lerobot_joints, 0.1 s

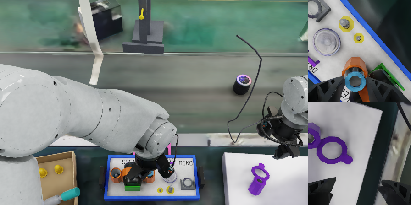R joints 48 -18 -50 -108 15 17 82, 360 -340 142, 0 1 -100, 98 17 0, 58. L joints 128 91 -125 -114 -66 9 -36, 305 15 85, 0 0 -100, -72 70 -1, 24. Camera 0 11 855, 58 -1 -81, 0 -100 1
{"right_j1.pos": 48.1, "right_j2.pos": -18.0, "right_j3.pos": -49.6, "right_j4.pos": -108.1, "right_j5.pos": 15.1, "right_j6.pos": 16.9, "right_j7.pos": 81.6, "right_grip.pos": 73, "left_j1.pos": 127.6, "left_j2.pos": 91.3, "left_j3.pos": -125.4, "left_j4.pos": -114.4, "left_j5.pos": -66.4, "left_j6.pos": 9.0, "left_j7.pos": -36.1, "left_grip.pos": 31}

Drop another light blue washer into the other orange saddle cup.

{"right_j1.pos": 49.6, "right_j2.pos": -18.4, "right_j3.pos": -51.1, "right_j4.pos": -108.1, "right_j5.pos": 15.2, "right_j6.pos": 16.8, "right_j7.pos": 81.3, "right_grip.pos": 73, "left_j1.pos": 129.5, "left_j2.pos": 90.8, "left_j3.pos": -125.8, "left_j4.pos": -114.1, "left_j5.pos": -65.4, "left_j6.pos": 10.5, "left_j7.pos": -35.9, "left_grip.pos": 0}
